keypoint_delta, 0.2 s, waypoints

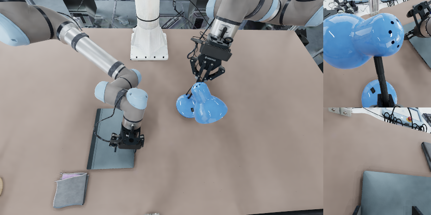R -141 676 81, -24 83 -51, -96 -29 -2, 87. L 171 442 316, -16 91 -39, -92 0 39, 13. Camera 704, 4 91 42, 100 -5 0

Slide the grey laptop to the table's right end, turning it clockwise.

R485500498501503502492501509 L500500500512500495488500505
